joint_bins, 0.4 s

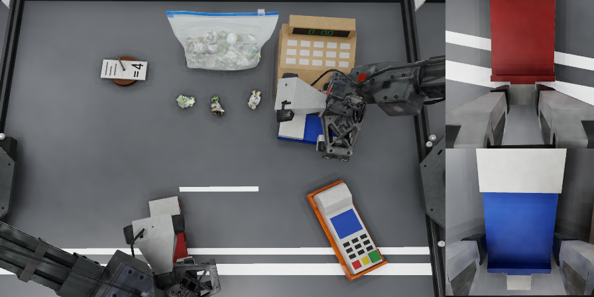R joints -25 8 44 -2 40 -15, 116 -213 13, 0 -1 -100, 99 -14 0, 54. L joints -26 31 3 13 68 -135, -143 76 30, 27 7 -96, 21 -98 -2, 20. Camera -158 -16 826, 28 1 -96, 0 -100 -1

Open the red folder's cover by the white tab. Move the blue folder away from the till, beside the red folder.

128 128 128 128 128 128 54 155 94 156 79 103 179 0
